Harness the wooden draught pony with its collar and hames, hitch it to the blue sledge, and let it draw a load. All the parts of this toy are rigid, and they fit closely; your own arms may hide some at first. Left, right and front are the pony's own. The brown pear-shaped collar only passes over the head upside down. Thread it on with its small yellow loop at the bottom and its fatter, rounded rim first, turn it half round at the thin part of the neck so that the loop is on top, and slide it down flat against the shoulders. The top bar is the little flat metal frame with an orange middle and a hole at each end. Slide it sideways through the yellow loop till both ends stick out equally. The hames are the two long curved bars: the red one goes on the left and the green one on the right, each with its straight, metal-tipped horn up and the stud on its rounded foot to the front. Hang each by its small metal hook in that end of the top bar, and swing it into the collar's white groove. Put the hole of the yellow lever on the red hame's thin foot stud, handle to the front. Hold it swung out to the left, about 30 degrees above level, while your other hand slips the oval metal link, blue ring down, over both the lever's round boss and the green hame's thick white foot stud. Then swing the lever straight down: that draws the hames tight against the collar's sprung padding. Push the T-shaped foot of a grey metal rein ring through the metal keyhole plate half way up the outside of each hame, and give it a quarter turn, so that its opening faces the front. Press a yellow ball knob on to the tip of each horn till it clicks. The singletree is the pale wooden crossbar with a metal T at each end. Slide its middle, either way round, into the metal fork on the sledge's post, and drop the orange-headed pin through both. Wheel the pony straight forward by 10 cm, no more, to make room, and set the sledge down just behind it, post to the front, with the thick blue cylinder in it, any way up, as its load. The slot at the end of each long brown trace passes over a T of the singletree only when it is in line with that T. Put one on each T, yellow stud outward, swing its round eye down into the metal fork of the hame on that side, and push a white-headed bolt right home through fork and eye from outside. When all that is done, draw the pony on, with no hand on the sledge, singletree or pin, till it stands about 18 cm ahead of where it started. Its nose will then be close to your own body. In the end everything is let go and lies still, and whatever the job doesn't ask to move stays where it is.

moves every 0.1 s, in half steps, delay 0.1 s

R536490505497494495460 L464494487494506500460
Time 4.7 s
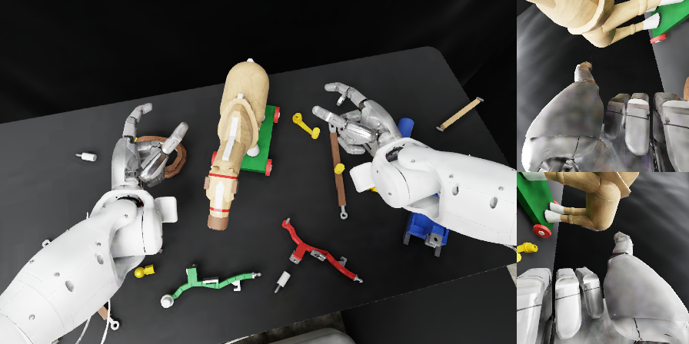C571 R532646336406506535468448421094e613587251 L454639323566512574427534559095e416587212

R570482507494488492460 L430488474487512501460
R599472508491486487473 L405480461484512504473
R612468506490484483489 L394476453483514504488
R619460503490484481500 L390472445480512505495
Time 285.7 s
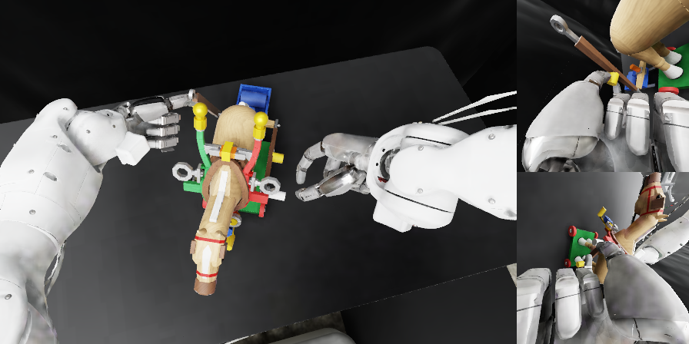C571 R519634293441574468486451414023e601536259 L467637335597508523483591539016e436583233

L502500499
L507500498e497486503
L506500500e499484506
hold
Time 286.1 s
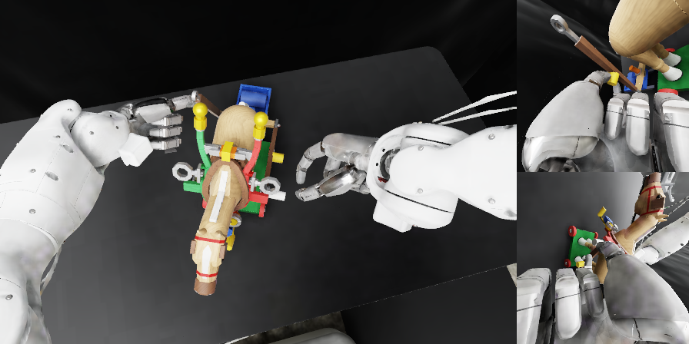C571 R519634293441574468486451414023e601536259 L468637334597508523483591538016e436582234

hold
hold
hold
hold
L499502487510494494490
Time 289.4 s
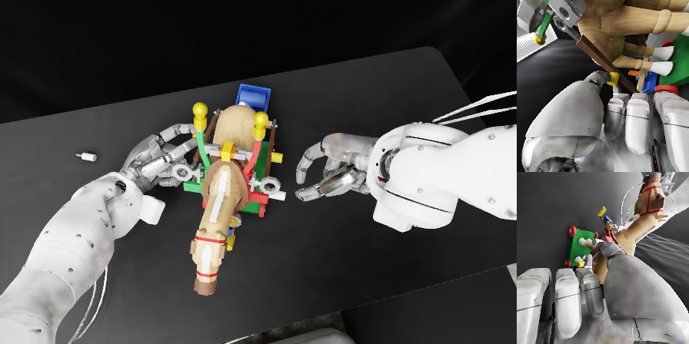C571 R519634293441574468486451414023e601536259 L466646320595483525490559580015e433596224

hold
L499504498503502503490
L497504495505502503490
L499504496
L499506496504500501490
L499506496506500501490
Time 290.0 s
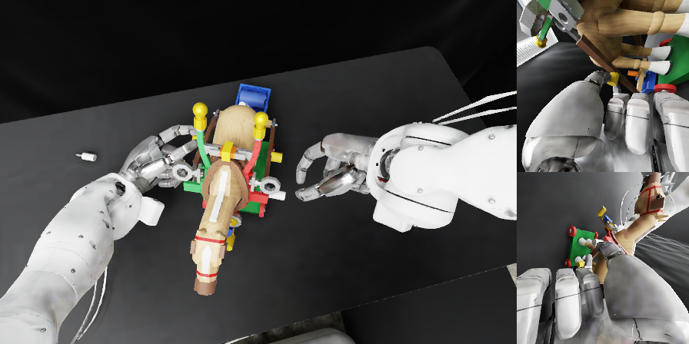C571 R519634293441574468486451414023e601536259 L465647320596483523490557582015e434597224

L499508496506500500490
L499508496
L501508496504500501490
L501508494506500501490e516522494
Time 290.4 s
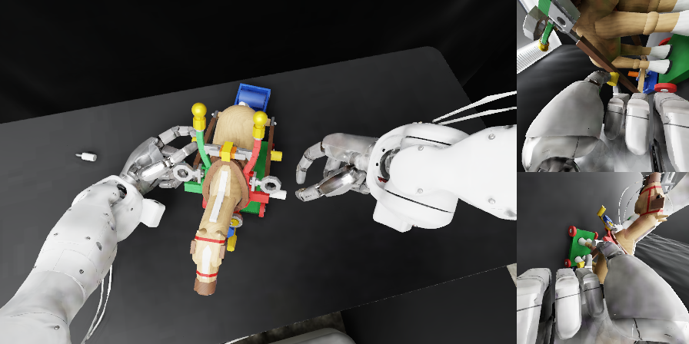C571 R519634293441574468486451414023e601536259 L465647319596482523490553584015e436599224

L501510494504502499490e520524493
L500512494502500499490
L503508497
L502506499
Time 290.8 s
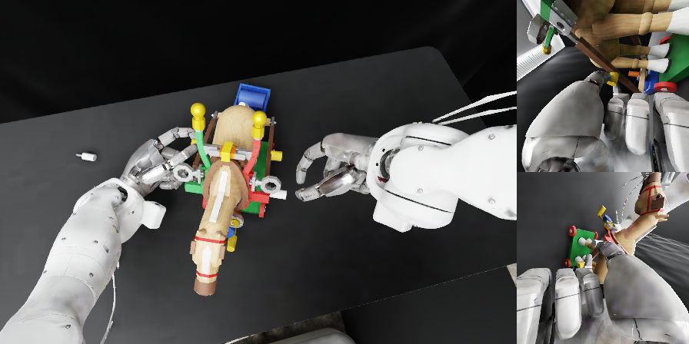C571 R519634293441574468486451414023e601536259 L465648318595480522490550586015e439602224

L502504499
L502504499
L502504499
L502504499
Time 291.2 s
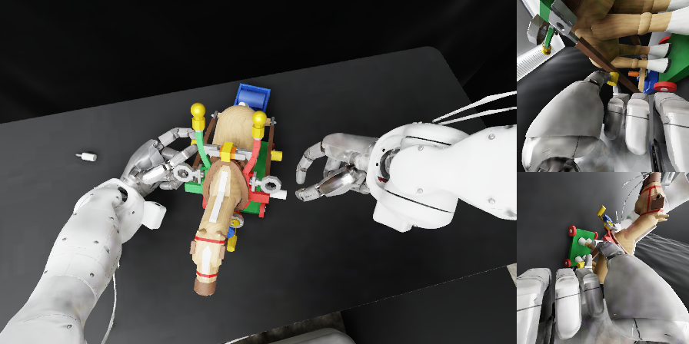C571 R519634293441574468486451414023e601536259 L465649318595480522490550586015e439602224

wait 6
L502498500495500503490
L503494505491496504490
L498490508491494502490
L497488505493494502490
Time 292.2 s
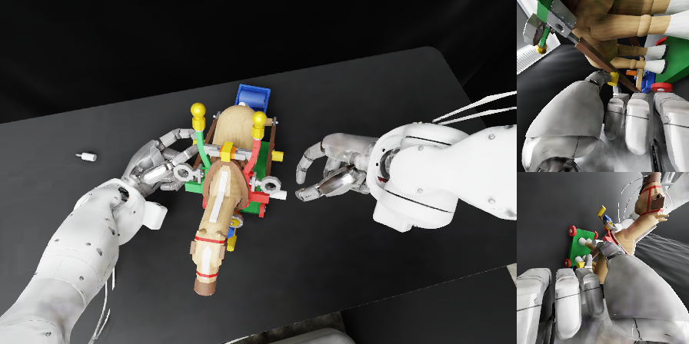C571 R519634293441574468486451414023e601536259 L465649318596484525488554583014e435600222

L497492503502496500490
L496498501507500498490e511516497
L500500498507500498490
L499502498507498498490
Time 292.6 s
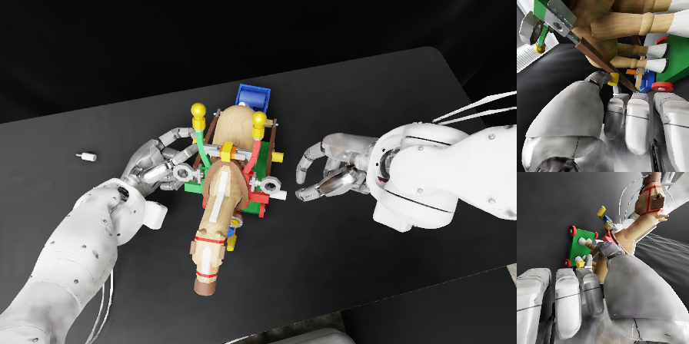C571 R519634293441574468486451414023e601536259 L465649318595484526486553583014e433600221

L499502498507500498490
L499500498507500498490
L499502498509500498490
L499502498506500500490
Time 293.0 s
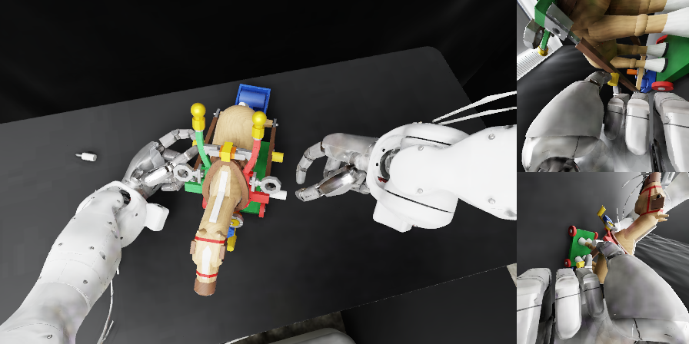C571 R519634293441574468486451414023e601536259 L465649318595482525487549586014e436602221

hold
Le503508495
Le505508495
hold
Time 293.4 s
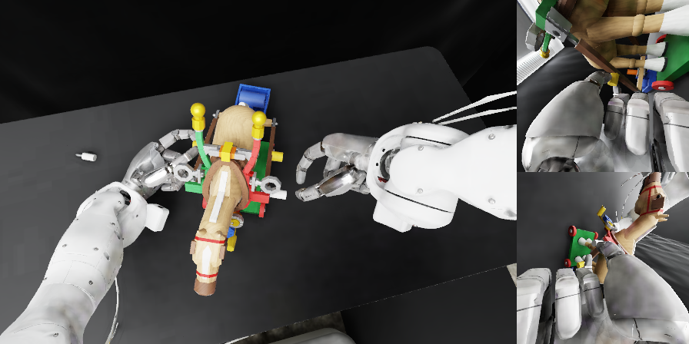C571 R519634293441574468486451414023e601536259 L465650318595482525487548587014e437604221

hold
hold
hold
hold
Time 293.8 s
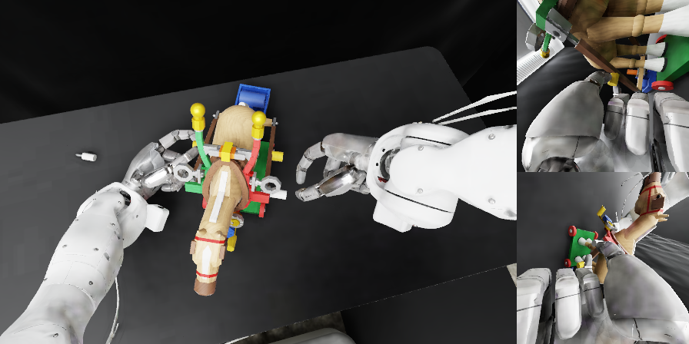C571 R519634293441574468486451414023e601536259 L465650318595482525487548587014e437604221

hold
hold
L500500500500500498518
L500500500500500498518
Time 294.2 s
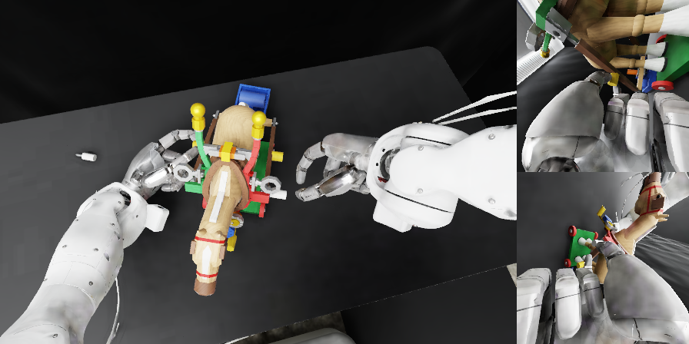C571 R519634293441574468486451414023e601536259 L465650318595481525487548587014e438604221

L500500500500500500514
hold
hold
hold
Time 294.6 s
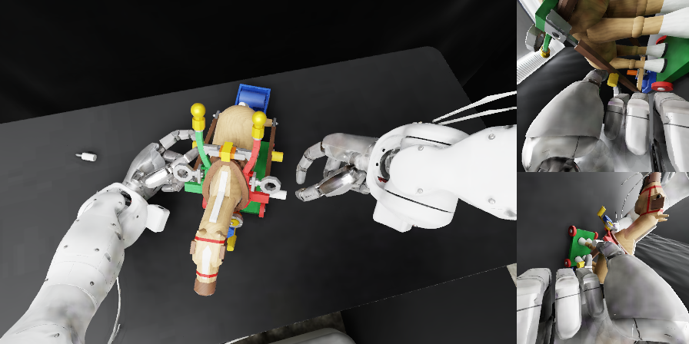C571 R519634293441574468486451414023e601536259 L465650317595481525487548587027e438604221

hold
L487494503
L474486506
L461478509
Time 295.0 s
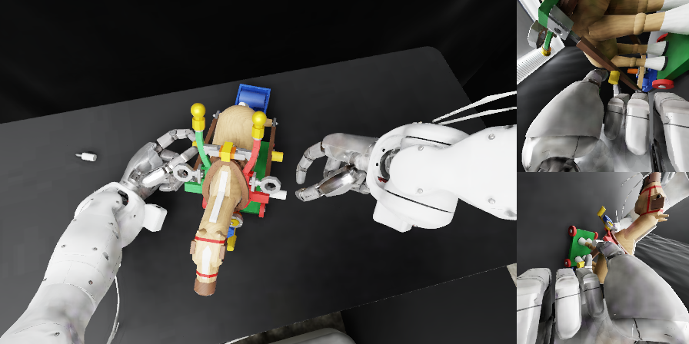C571 R519634293441574468486451414023e601536259 L463649318595481525487548587027e438604221

L451476508
L472484505
L495496503
hold
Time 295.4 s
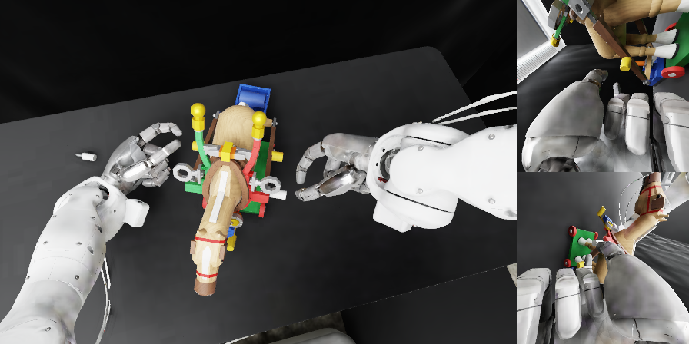C571 R519634293441574468486451414023e601536259 L456645319595481525487548587027e437602222

hold
hold
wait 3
L487508503498506524500
L476516504496510548500
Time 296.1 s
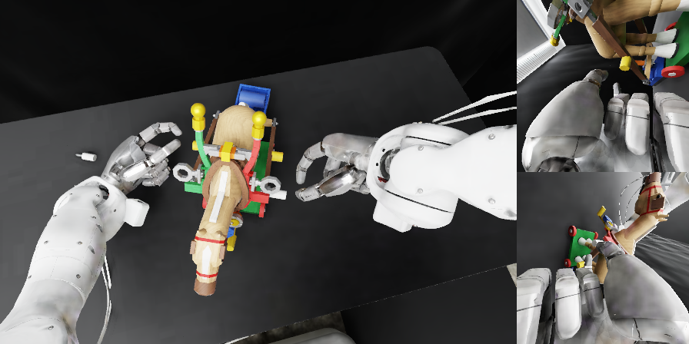C571 R519634293441574468486451414023e601536259 L456646319596485524486548587027e437601223

L467518506498510555500
L466520506498512555500
L466518506498512555500
L462518505498512555500
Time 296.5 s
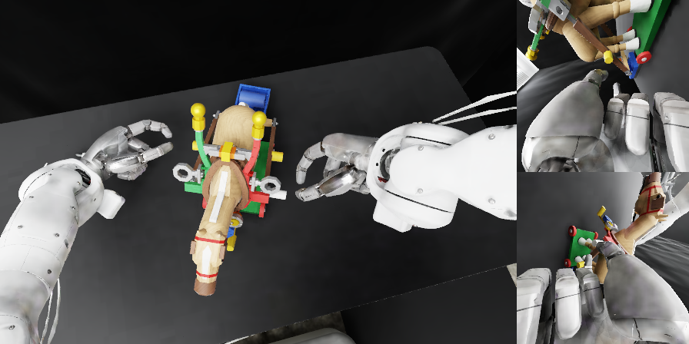C571 R519634293441574468486451414023e601536259 L451649320596525515476541588027e431593224

L459520506500512556500
L461520507502512556500
L460518504502512556500
L456518503503512554500
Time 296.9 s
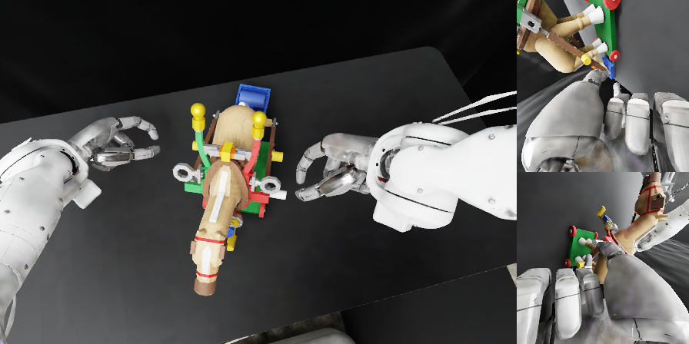C571 R519634293441574468486451414023e601536259 L443654321577563506469529591027e427585226

L456518503503514554500
L458520504503516554500
L456518503505516555500
L456518503505516555500
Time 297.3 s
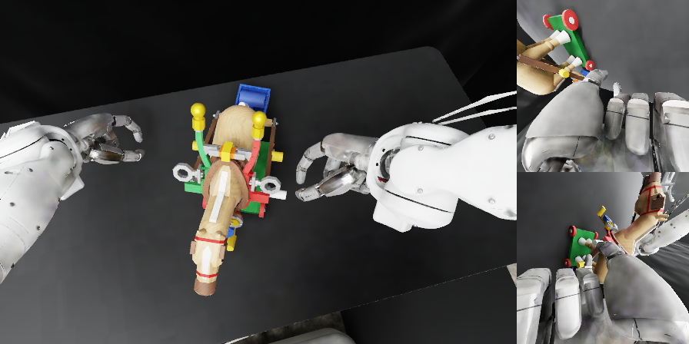C571 R519634293441574468486451414023e601536259 L435658322545589501471514595027e426578228

L454516503505516553500
L456518501505518553500
L454516501505518553500
L456514501505520553500
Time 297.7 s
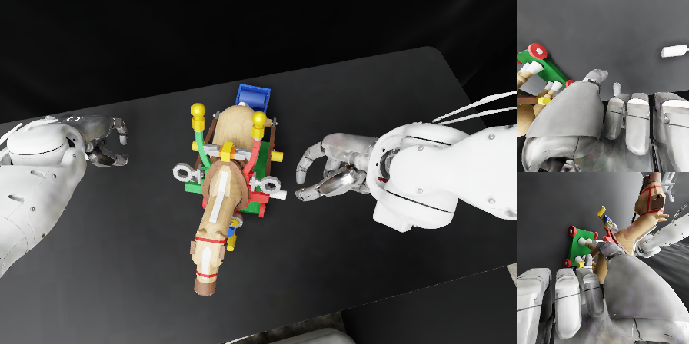C571 R519634293441574468486451414023e601536259 L426663321505600501481500598027e426574229

L456514501508522551500
L457514499508522551500
L457514497508522551500
L461512498508524549500
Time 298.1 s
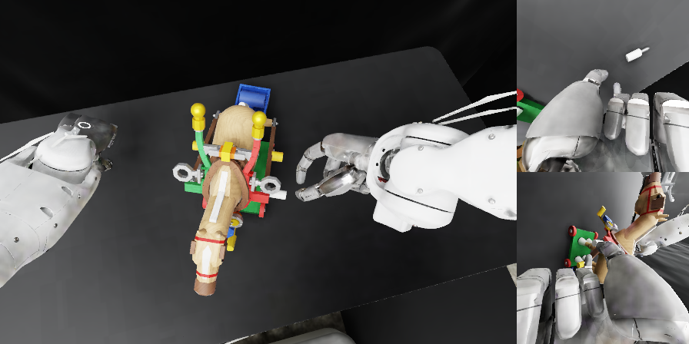C571 R519634293441574468486451414023e601536259 L416667320466594508499491600027e428572231

L466514496509526548500
L470512495509528546500
L484508496504516526500
hold
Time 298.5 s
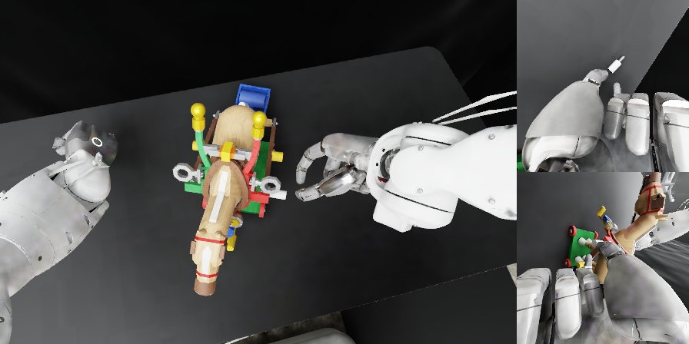C571 R519634293441574468486451414023e601536259 L410670319440577522521489597027e430573233

hold
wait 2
L488512505
L475524510
L482528508500500498493
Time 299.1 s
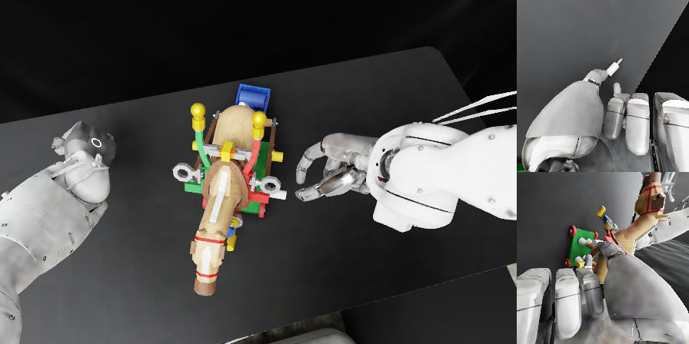C571 R519634293441574468486451414023e601536259 L407672320439576522521489597027e431576233

L489524503500500498493
L493518502
L495514503
L500510502
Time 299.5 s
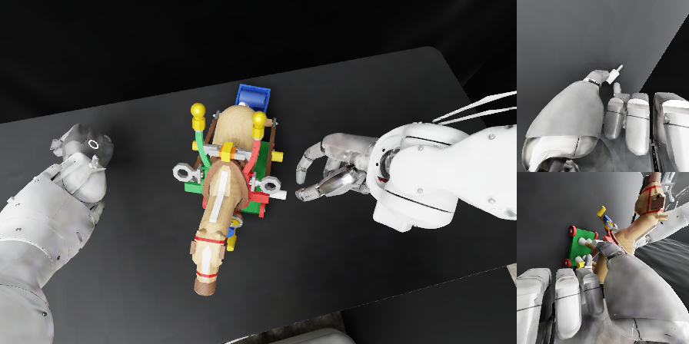C571 R519634293441574468486451414023e601536259 L404676321439576522521489597022e434583232

L502508500
L502504500
L502504499
L500504500
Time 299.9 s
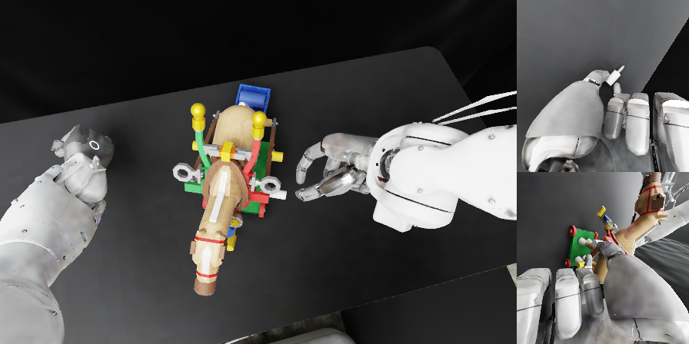C571 R519634293441574468486451414023e601536259 L404677321439576522521489597022e436586232

L500504500
L502504499500502500479
L502504499500502500479
L502502500500500500491
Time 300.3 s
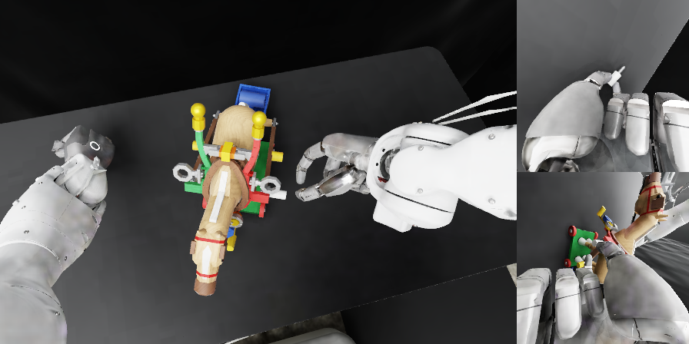C571 R519634293441574468486451414023e601536259 L404678321439576523522488597012e436586232

L502502500500500500491
L500500500500500500491
L500484498
L502468500
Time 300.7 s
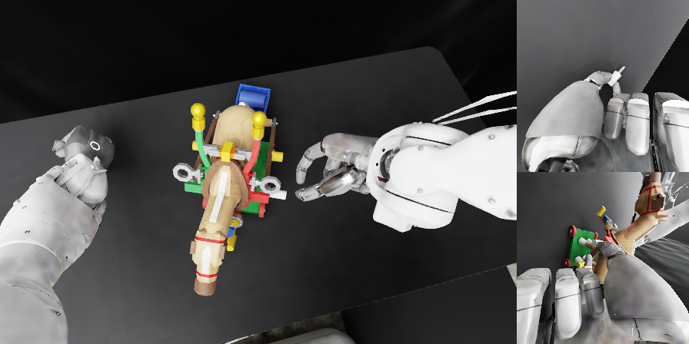C571 R519634293441574468486451414023e601536259 L405677321440576523522489597012e435585232

L495444505
L495434503
L493456502
L495486503
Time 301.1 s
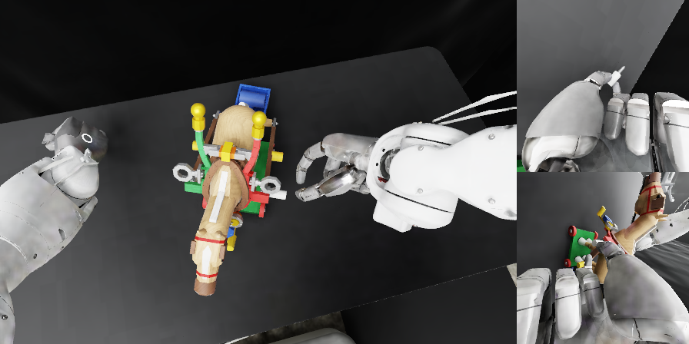C571 R519634293441574468486451414023e601536259 L405668321440577523522489597012e430574232

hold
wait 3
L514496495497486479491
L529494491496474458491
L535490490497472454491
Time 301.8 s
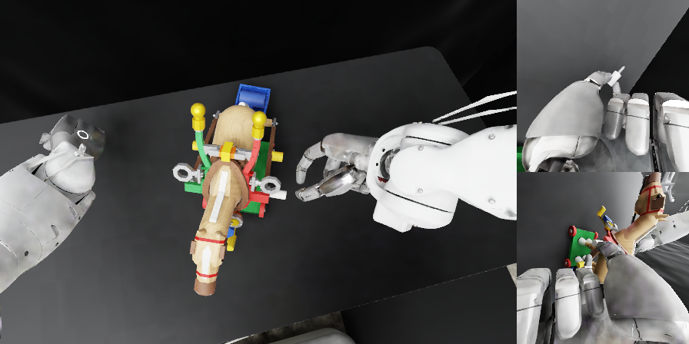C571 R519634293441574468486451414023e601536259 L407666320447583518513488598012e428572232

L536492486496472451491
L536490486496474451491
L536488486496474451491
L537486485496474450491
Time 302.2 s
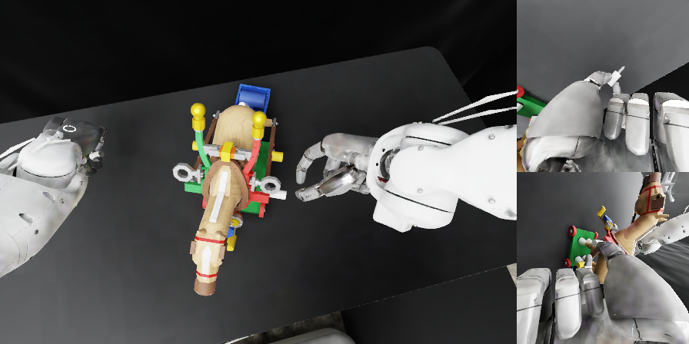C571 R519634293441574468486451414023e601536259 L415664318479597507488491599012e423570228

L537484483496476450491
L535484482496476450491
L535484482496476450491
L535484482496478450491
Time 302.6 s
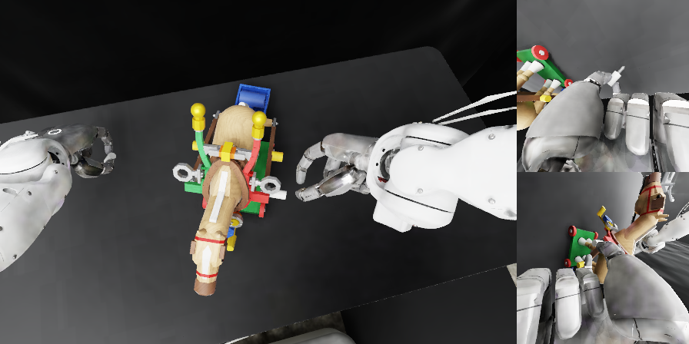C571 R519634293441574468486451414023e601536259 L422660315516599503468502595012e418570223

L535482482497478448491
L536480480497478448491
L534480480494480449491
L534480482494480449491
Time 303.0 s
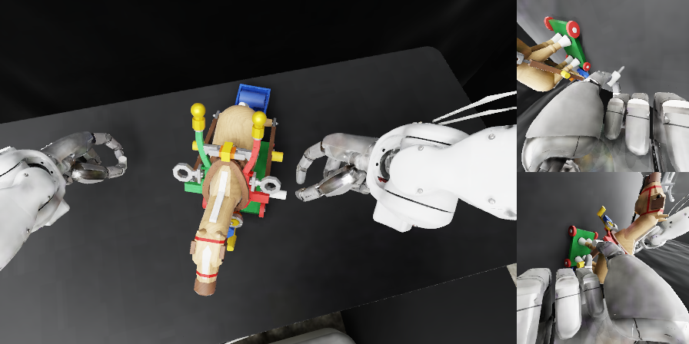C571 R519634293441574468486451414023e601536259 L429655311553585506457520588012e414572217

L534478482497480448491
L532478481497480448491
L532478481497480448491
L530476481495482447491
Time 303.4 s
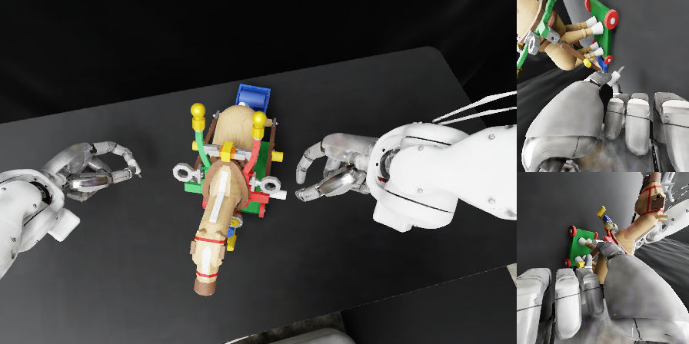C571 R519634293441574468486451414023e601536259 L436651308580558514456541580012e410576211

L530476481494482449491
L530476481496482450491
L528478480495482447491
L527478482495482447491
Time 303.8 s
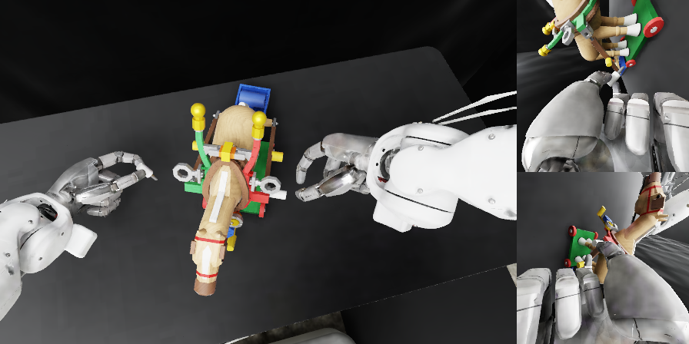C571 R519634293441574468486451414023e601536259 L442646303594523525466559573012e409580205

L527478484495482447491
L525480484495482447491
L525480484493482447491
L524482485492482449491
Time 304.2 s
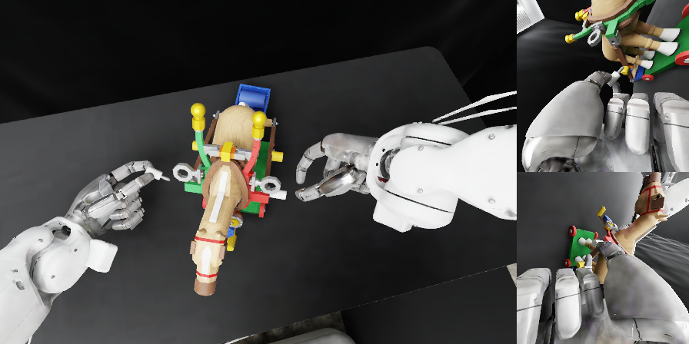C571 R519634293441574468486451414023e601536259 L447642300591485538484573566011e408585200

L524484487494482451491
L519488488494486459491
L515492491494488466491
L507496496498494483491
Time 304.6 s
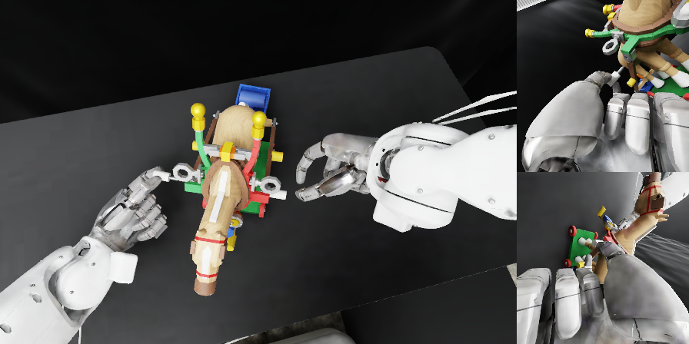C571 R519634293441574468486451414023e601536259 L452639297576459550502579562011e409589197

hold
hold
hold
L502498500500498500491
L504498501500496500491
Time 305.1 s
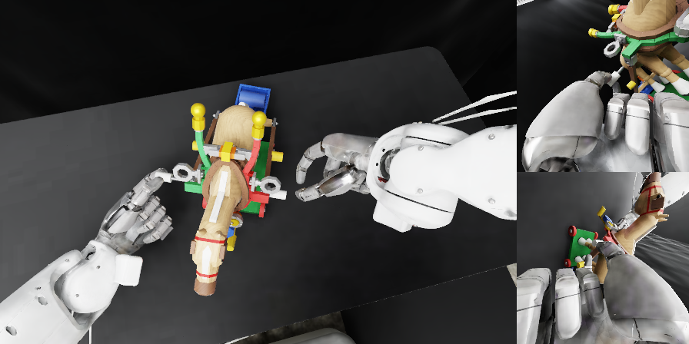C571 R519634293441574468486451414023e601536259 L453639296574456551505579561011e409590197

L506498500500496500491
L504500499
L504500499502496500491
L506498500
